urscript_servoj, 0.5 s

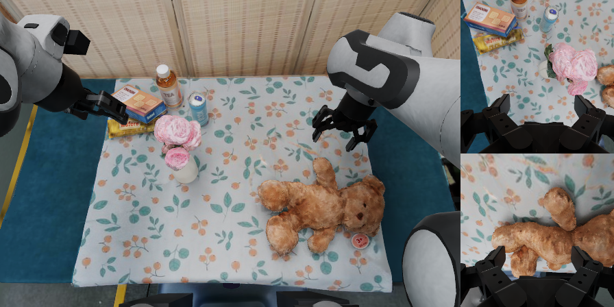R joints 14 8 -23 -123 15 108 -48, 458 -270 198, -34 24 -91, -25 -95 -16, 85. L joints 5 -30 0 -135 -12 112 -24, 428 243 409, 14 -18 -97, -23 -96 14, 85. Camera 142 -10 880, 40 1 -92, -1 -100 -2
servoj([0.2496, 0.1464, -0.3988, -2.1477, 0.2536, 1.8812, -0.8410]) # right
rq_move(0) # right
servoj([0.0880, -0.5185, -0.0072, -2.3515, -0.2092, 1.9505, -0.4156]) # left
rq_move(0) # left

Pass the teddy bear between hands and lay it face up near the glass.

servoj([0.2783, 0.1804, -0.3740, -2.2933, 0.0682, 2.1589, -1.0105]) # right
servoj([0.1289, -0.3557, -0.1215, -2.0767, -0.0872, 1.6894, -0.7262]) # left
rq_move(1) # left
